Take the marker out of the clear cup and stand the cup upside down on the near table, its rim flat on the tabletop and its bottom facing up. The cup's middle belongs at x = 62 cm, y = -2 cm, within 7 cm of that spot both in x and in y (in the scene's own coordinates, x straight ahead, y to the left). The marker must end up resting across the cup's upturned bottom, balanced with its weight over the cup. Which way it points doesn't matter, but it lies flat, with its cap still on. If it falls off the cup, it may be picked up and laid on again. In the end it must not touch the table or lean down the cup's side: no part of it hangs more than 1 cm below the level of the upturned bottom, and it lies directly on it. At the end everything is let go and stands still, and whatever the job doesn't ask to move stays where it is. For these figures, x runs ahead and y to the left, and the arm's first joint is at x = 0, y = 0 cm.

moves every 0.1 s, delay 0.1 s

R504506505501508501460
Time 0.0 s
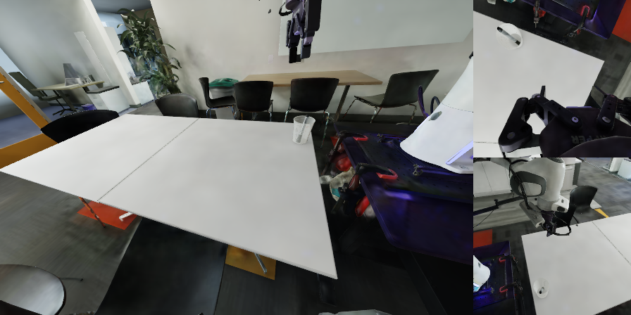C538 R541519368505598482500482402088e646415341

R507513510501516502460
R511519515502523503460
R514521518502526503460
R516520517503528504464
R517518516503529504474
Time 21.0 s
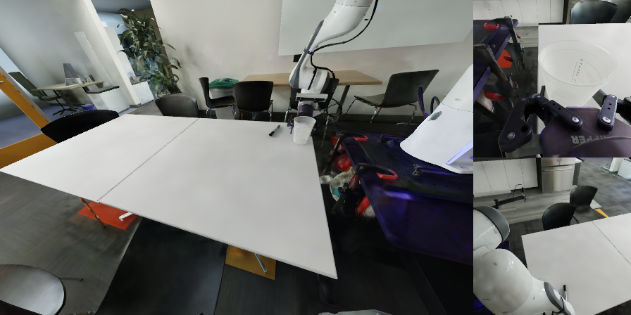C538 R571597404464547419409500540087e614459405

R500498501500500500460
R500498501500500500460
R500498501500500500460
R500498500500500500460
R497490499507500496490
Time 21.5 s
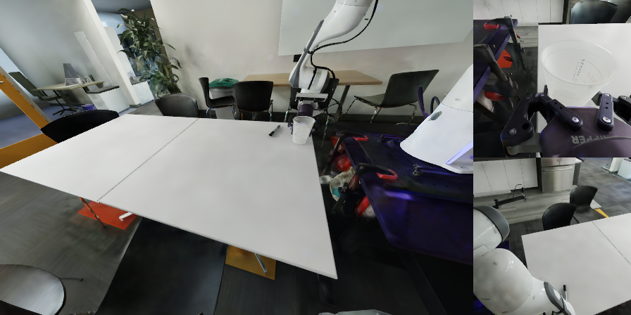C538 R571597404464547419409500540078e614458404

R494482499515499493490
R488480495522499490490
R483478490525499488490
R479483485526499487490
R478489483526499487490
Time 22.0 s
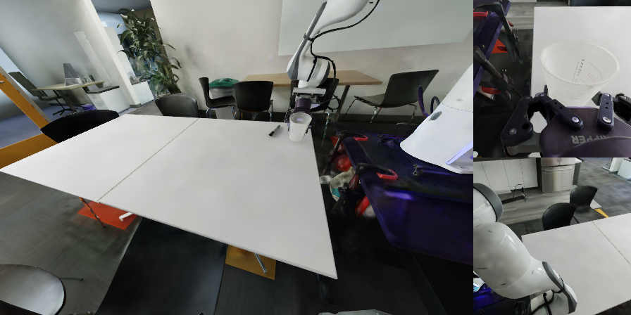C538 R566594406469565431408498539078e611448395

R479494483526500487490
R480498485526500488490
R480499486525500488490
R479499488525500489490
R479499489526499489490
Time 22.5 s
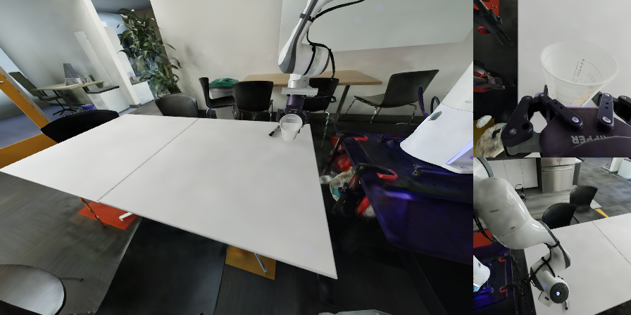C538 R555593403482588457407499538078e604437378

R480499491526499489490
R480499492526499489490
R480499493526499489490
R479499494526499490490
R478500494527498490490
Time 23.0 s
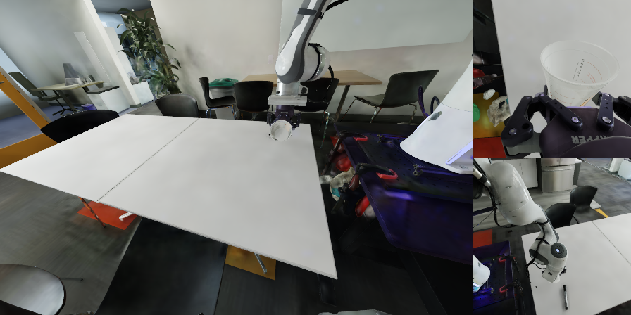C538 R545593400496599488407500536078e596435362

R479505496526498490490
R482511499525498491490
R486514503521499493490
R489517509518499494490
R491517513515499495490
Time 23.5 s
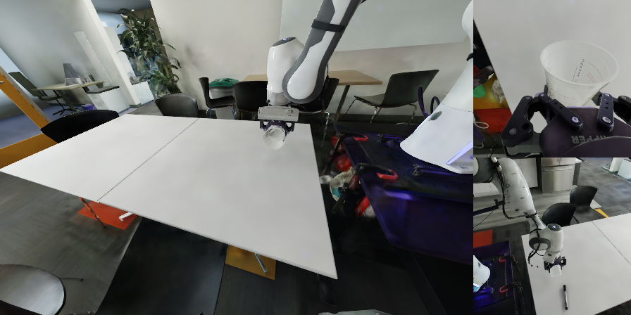C538 R538592395506599516407500536078e587438341

R492515515513498495490
R492514514512498496490
R491513512512498496490
R490513510511498496490
R491512508510498497490
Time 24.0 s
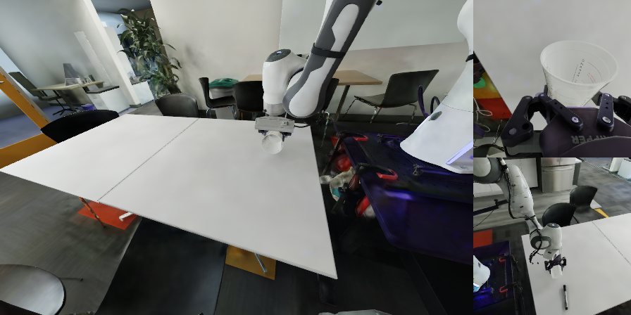C538 R537596396511595528407500536078e581445330

R492509507507498497490
R494506508505498498490
R495503508504498498490
R496502508503498498490
R496502507503498498490
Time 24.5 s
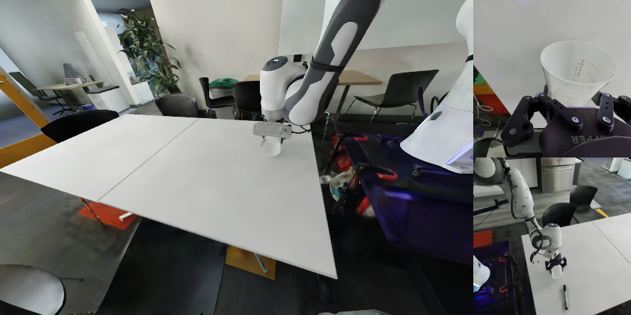C538 R536598397512594533407500536078e579449326

R497503505502499499490
R498503502
hold
hold
hold
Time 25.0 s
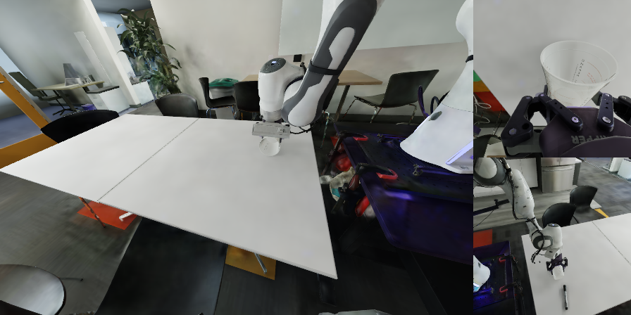C538 R535599399513593535406500534078e578450325

hold
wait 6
R501501499500500499514
R501501499500500499510
R501502498492500502510
R500501498484500505506
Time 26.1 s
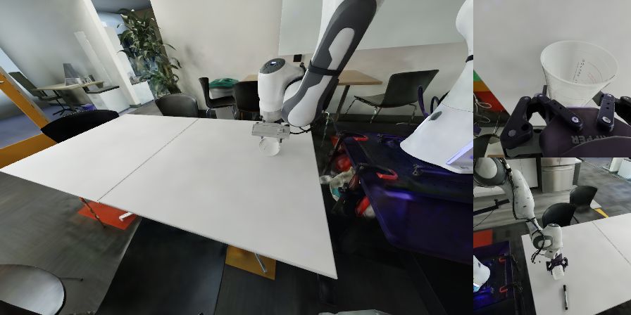C538 R535599398513593535406500535085e577450325

R498498498477500508500
R500500500500500500500
R500500500
R499495500
R499495500
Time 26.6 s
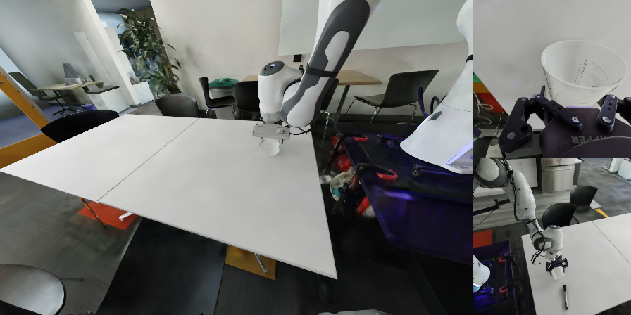C538 R536601399514593533407502535088e577451328

R499495499
R500495499
R500495500
R500495500
R500495500
R500485499496500502500
R499474499492500504500
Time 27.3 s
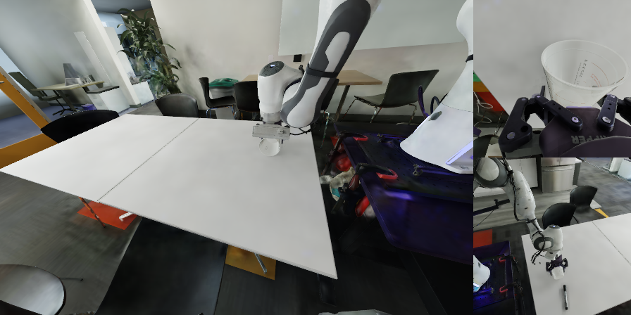C538 R536601399514593534406502535088e577451328

R499475497485500507500
R501479495478500509500
R502484493473500510500
R501485494472499511500
R499485494472499512500
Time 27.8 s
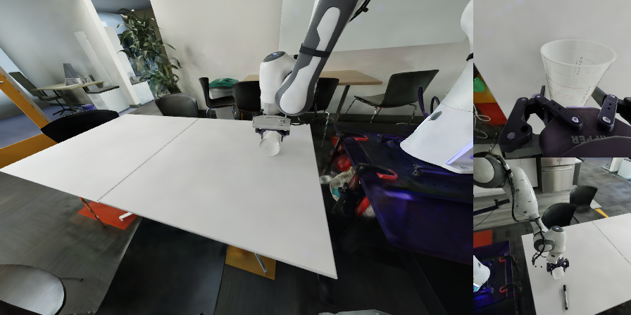C538 R536599399509598517407502536088e581445341

R497485492473499512500
R495486492474499512500
R493487493475499512500
R493489494476499512500
R493490495476499512500
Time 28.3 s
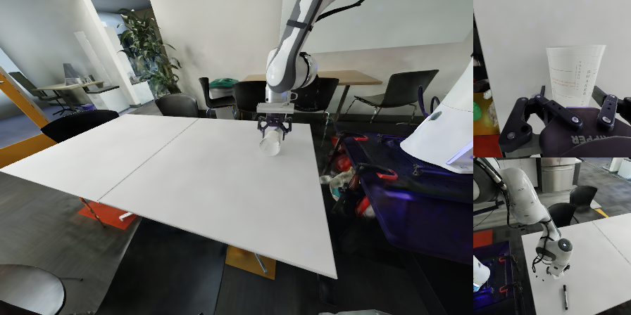C538 R536597397497599484407503536088e590440364

R493491497476499512500
R492494498476500512500
R492500500480500511500
R492506502484500510500
R492510501487500508500
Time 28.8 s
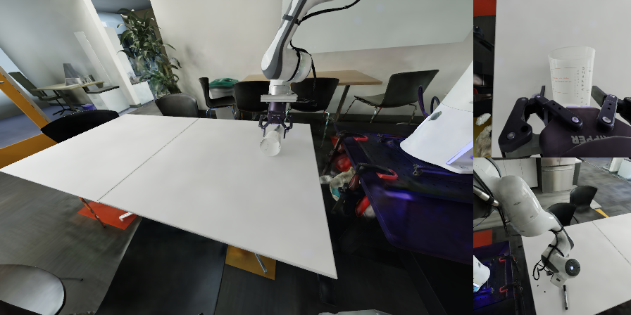C538 R536595395487589456406503535088e596442377

R491511500488500508500
R491509501491501506500
R492505502495501505500
R493502503497501504500
R493499503499501504500
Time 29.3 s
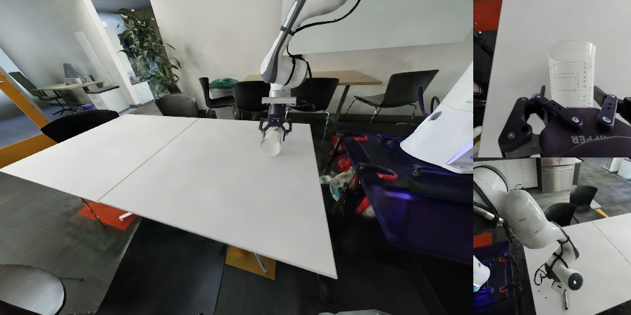C538 R536599395483582445406504534088e596447383

R494497503499501504500
R495497503499501504500
R497498503499501503500
R499499503
hold
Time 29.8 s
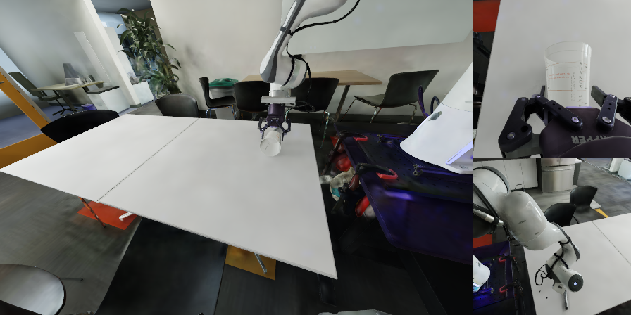C538 R534598395480581445406501535088e597448384

hold
hold
R499501498
hold
hold
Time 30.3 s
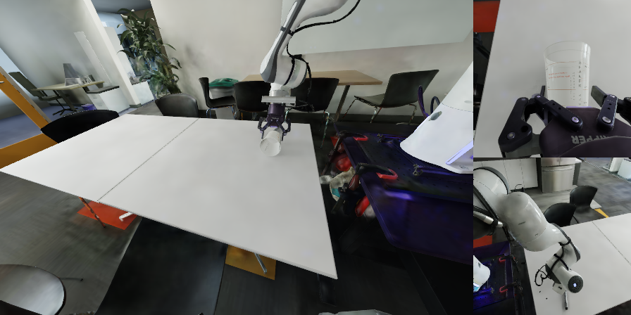C538 R534598395480580444406500535088e597448385

hold
hold
R500500501501500500460
R501500501501500500460
R501500500501500500460
R501500500501500500460
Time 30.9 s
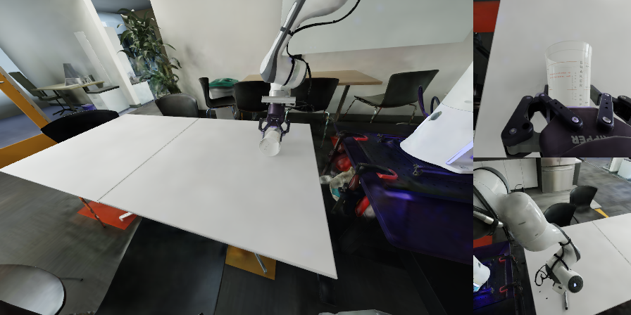C538 R534598395480580444406500535077e597448385

R501500500501500500460
R501500500501500500460
R497491500508500497490
R492483499516500494490
R489475498523500491490
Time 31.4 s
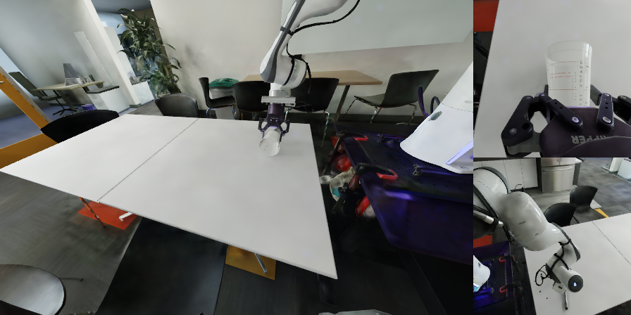C538 R533598396480582446406500535077e597447383

R490468495527499489490
R492464494528499489490
R494464495528499490490
R495468497527500491490
R495472498527501491490
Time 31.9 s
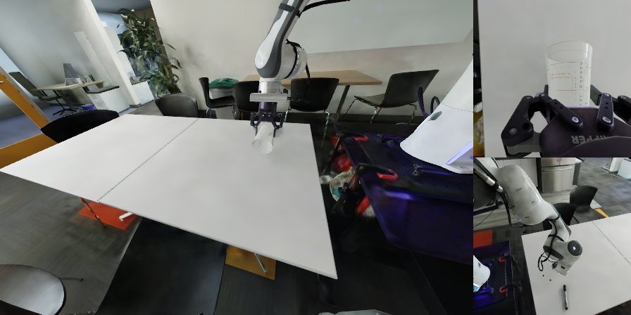C538 R525590394492596474405501532077e593439366

R493478498527501491490
R490483498527500492490
R486487497527500493490
R483491498526500493490
R481495499527500493490
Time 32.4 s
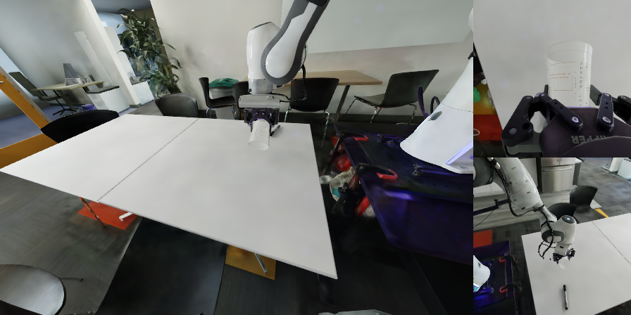C538 R520583392504600507405502531077e589436348

R478498502527499493490
R476500503528499492490
R474500505528499491490
R472499505529499491490
R471498506530499491490
